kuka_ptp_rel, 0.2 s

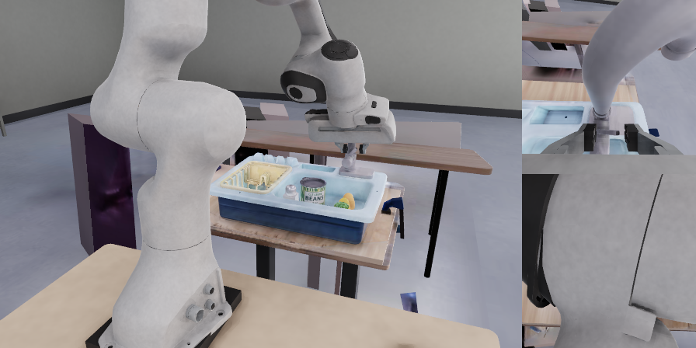R joints -8 9 -6 -140 85 176 -53, 477 -197 158, 50 -7 -87, 0 -100 8, 31. Camera -474 -352 467, 85 36 -37, 39 -92 -1

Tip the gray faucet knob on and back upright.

PTP_REL {A1 0.52, A2 -0.24, A3 0.62, A4 -0.28, A5 0.78, A6 0.67, A7 0.11}
GRIP(32.7)
